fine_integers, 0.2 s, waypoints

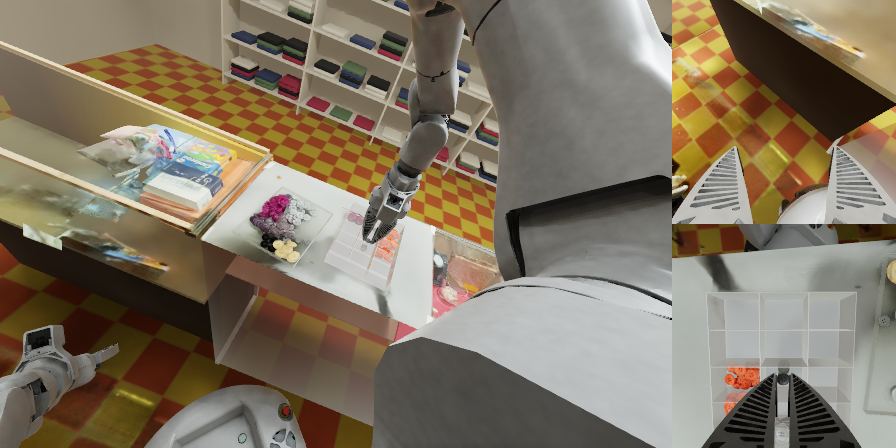R 371 -484 47, 0 0 -100, 77 64 0, 15. L 438 223 -247, 49 0 -87, -2 -100 -1, 119. Base. Head -34 51. Camera 59 -12 586, 50 -52 -70, -48 -83 27
37051,-48378,4685,-13342,-28404,32,1536,43819,22333,-24663,-30377,263,-7928,11867,0,0,0,-5888,8986

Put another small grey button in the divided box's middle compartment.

37096,-48365,4679,-13362,-28396,50,2840,43819,22333,-24663,-30373,263,-7945,11866,-4,0,4,-5887,8986
